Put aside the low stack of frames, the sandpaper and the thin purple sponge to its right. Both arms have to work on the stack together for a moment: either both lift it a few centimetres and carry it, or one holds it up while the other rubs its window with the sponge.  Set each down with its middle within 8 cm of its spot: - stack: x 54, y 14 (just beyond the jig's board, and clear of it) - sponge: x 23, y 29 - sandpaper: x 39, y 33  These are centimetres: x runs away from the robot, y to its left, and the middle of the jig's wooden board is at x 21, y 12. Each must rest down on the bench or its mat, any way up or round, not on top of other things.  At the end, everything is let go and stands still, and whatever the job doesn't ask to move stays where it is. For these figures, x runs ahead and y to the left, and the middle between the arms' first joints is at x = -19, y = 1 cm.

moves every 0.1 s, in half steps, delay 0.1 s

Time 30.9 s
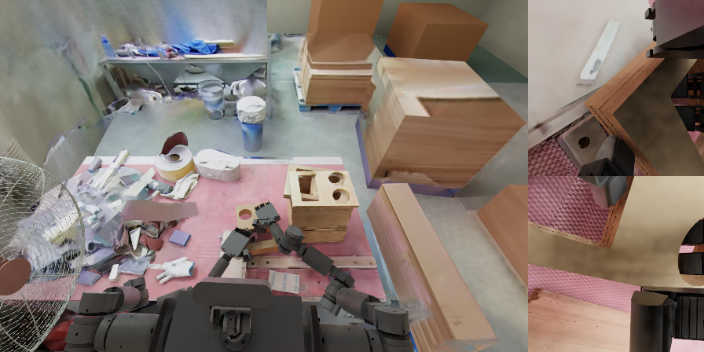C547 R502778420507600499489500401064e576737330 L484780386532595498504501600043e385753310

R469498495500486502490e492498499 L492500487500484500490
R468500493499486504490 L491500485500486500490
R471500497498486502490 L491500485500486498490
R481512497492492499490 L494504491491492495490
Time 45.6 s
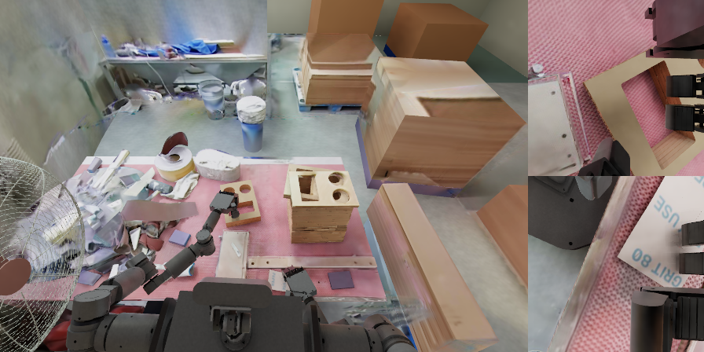C547 R535794340489599491483489402084e587749232 L461773436528595487481519596050e393738332

R497502472
R495504472
R496504478
R497502480
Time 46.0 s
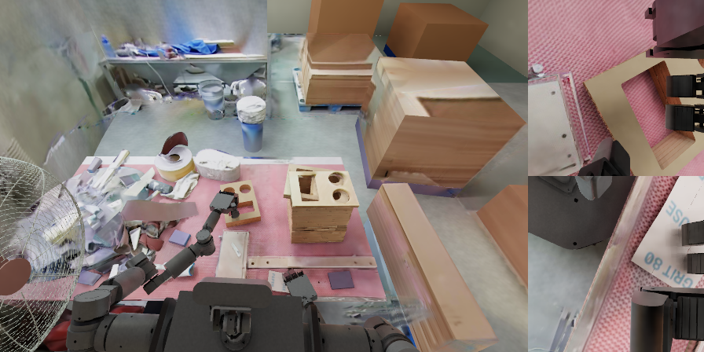C547 R535794336490599492482490402088e586746226 L461773436528595487481519596050e393738332

R496502478
R496504478
R497504482
R497502484
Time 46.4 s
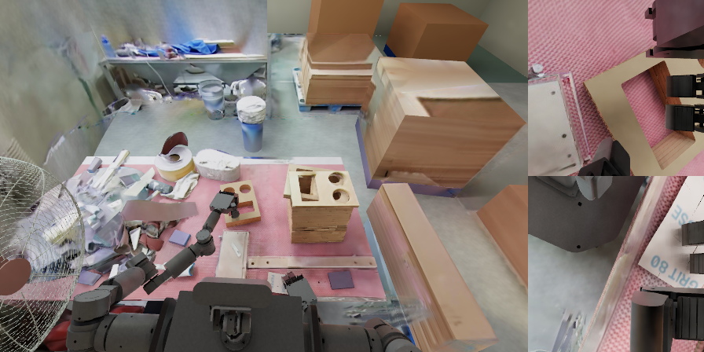C547 R534794332490599492482490402088e585743224 L461773436528595487481519596050e393738332

R497502484
R498504486
R498504490
R498502490
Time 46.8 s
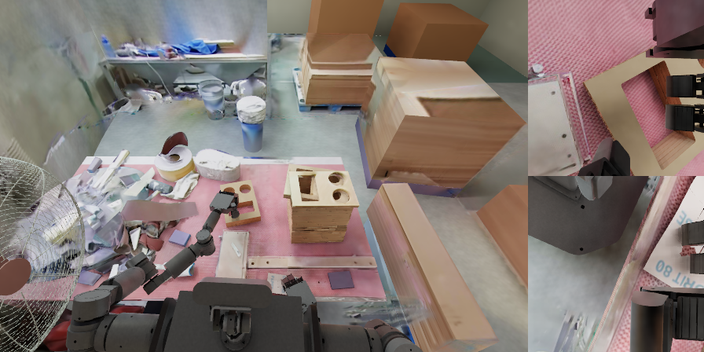C547 R533794330489599491483490402088e585741221 L461773436528595487481519596050e393738332

R500502488
R500504488
R499502492
R499502492
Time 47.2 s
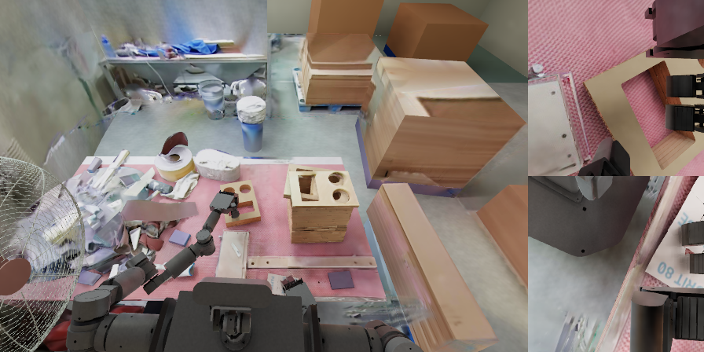C547 R533794328489599491483489402088e585740220 L461773436528595487481519596050e393738332

R499504492
R499504492
R499502492
R499502492
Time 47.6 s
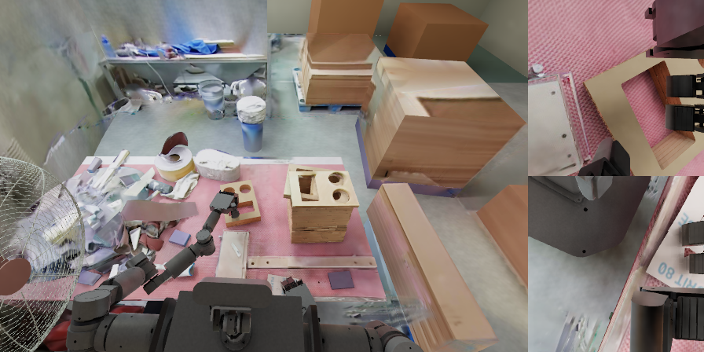C547 R533794327489599491483489402088e584739219 L461773436528595487481519596050e393738332

R499502492
R499502492
R499504492
R499504492
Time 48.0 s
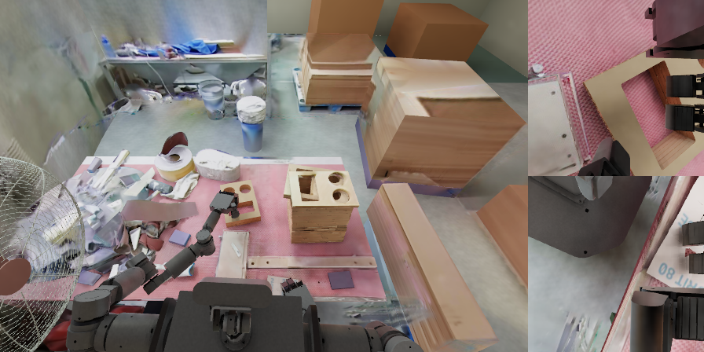C547 R532794326489599491483490402088e584738218 L461773436528595487481519596050e393738332

R499502494
R501502492
R501502494
R499504496
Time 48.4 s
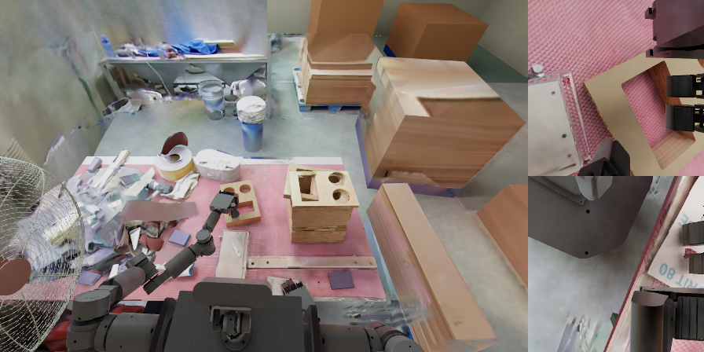C547 R532794325489599491483489402088e584737217 L461773436528595487481519596050e393738332

hold
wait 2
R500490500
R500478502
R500478502
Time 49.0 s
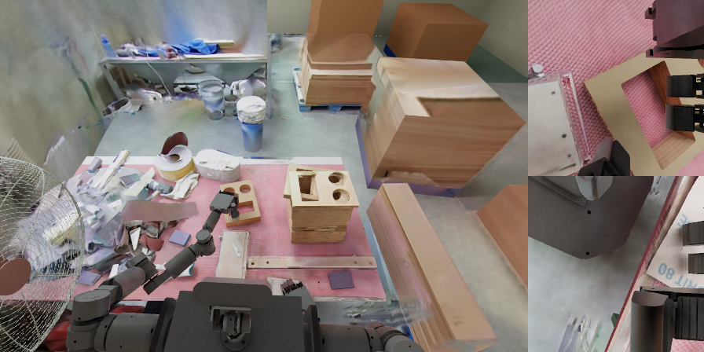C547 R532793324489599490483488402087e584737217 L461773436528595487481519596050e393738332

R498484514500502500500
R498490523500504500500
R497490527500506500500
R497490527
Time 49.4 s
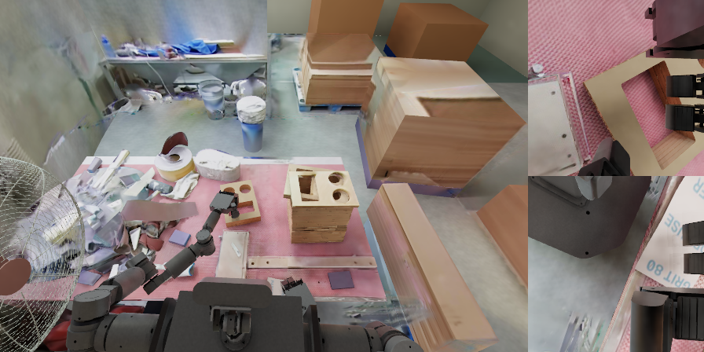C547 R532791327489599490481488403086e582738218 L461773436528595487481519596050e393738332

R497490527500504500500
R498490525500506500500
R498490523
R499494516
